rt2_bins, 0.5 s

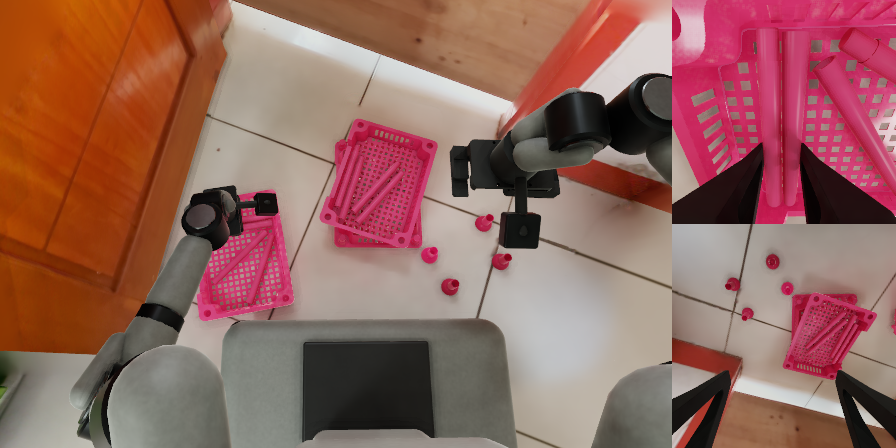R 361 -173 336, 2 1 -100, 2 100 1, 89. L 409 264 18, 0 0 -100, -99 -15 0, 30. Camera 121 57 942, 30 -2 -95, -1 -100 1

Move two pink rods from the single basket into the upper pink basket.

0 128 128 128 128 128 128 3 132 123 172 128 126 123 255
